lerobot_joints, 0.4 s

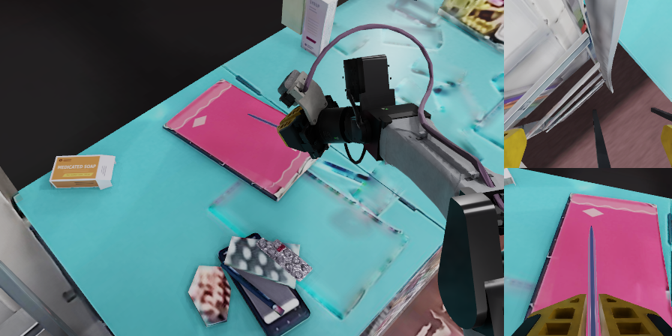R joints 8 144 121 -19 -38 -34, 613 -127 104, 50 68 -53, 83 -55 7, 8. L joints 12 78 97 -84 6 11, 273 351 307, 43 -1 -90, -1 -100 1, 94. Camera 68 -33 698, 61 -4 -79, -7 -100 0
{"right_j1.pos": 7.6, "right_j2.pos": 143.9, "right_j3.pos": 120.5, "right_j4.pos": -19.3, "right_j5.pos": -37.7, "right_j6.pos": -34.2, "right_grip.pos": 8, "left_j1.pos": 11.8, "left_j2.pos": 77.7, "left_j3.pos": 97.0, "left_j4.pos": -84.3, "left_j5.pos": 5.7, "left_j6.pos": 10.8, "left_grip.pos": 100}

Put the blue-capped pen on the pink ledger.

{"right_j1.pos": 7.7, "right_j2.pos": 155.5, "right_j3.pos": 137.4, "right_j4.pos": -18.4, "right_j5.pos": -30.2, "right_j6.pos": -23.2, "right_grip.pos": 2, "left_j1.pos": 11.8, "left_j2.pos": 77.7, "left_j3.pos": 97.0, "left_j4.pos": -84.3, "left_j5.pos": 5.7, "left_j6.pos": 10.8, "left_grip.pos": 100}
